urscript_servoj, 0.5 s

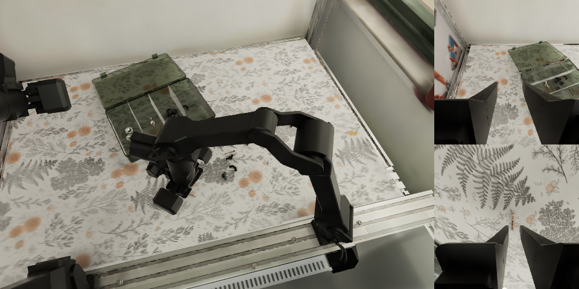R joints 61 116 85 -59 0 12, 184 20 41, 0 -1 -100, 76 -66 0, 16. L joints -1 71 74 -46 0 0, 352 300 282, 74 -1 -67, -2 -100 -1, 35. Camera -119 7 716, 52 -12 -84, -23 -97 0
servoj([1.0576, 2.0268, 1.4824, -1.0336, 0.0026, 0.2024]) # right
rq_move(208) # right
servoj([-0.0227, 1.2336, 1.2965, -0.7946, -0.0082, 0.0081]) # left
rq_move(150) # left

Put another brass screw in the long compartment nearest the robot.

servoj([1.0570, 2.0574, 1.4259, -0.9462, 0.0025, 0.2193]) # right
rq_move(205) # right
rq_move(151) # left
